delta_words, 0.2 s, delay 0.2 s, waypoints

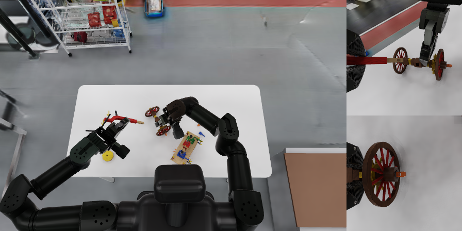R -91 1290 464, -34 94 10, -84 -25 -48, 18. L -250 1126 422, 34 68 65, -57 70 -43, 14. Camera 1346, -1 93 37, 100 1 0

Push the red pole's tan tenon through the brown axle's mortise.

R right 0 cw 1 close 18 L right 8 down 25 near 2 tipnear 11 ccw 11 tipright 9 close 14
